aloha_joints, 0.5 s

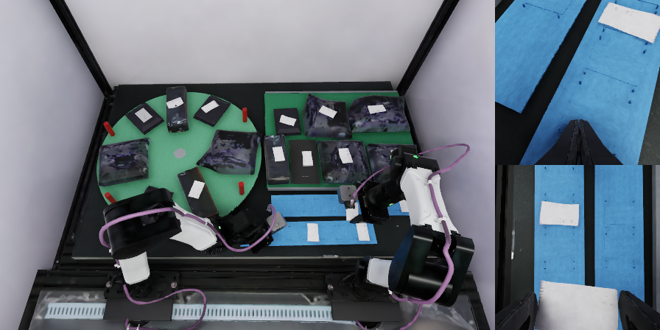R joints -15 75 51 -73 -27 -109, 186 -276 120, 2 45 -89, 100 4 4, 56. L joints -67 104 34 27 -1 0, 161 -62 15, 31 -67 -68, -91 -41 -2, 0. Camera -166 -7 965, 51 2 -86, 2 -100 -2
[-1.163, 1.807, 0.587, 0.475, -0.025, 0.007, 0.00, -0.260, 1.302, 0.895, -1.281, -0.463, -1.906, 0.64]

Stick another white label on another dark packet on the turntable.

[-1.164, 1.750, 0.612, 0.347, -0.019, -0.002, 0.00, 0.032, 1.340, 1.044, -1.237, -0.488, -1.464, 0.58]
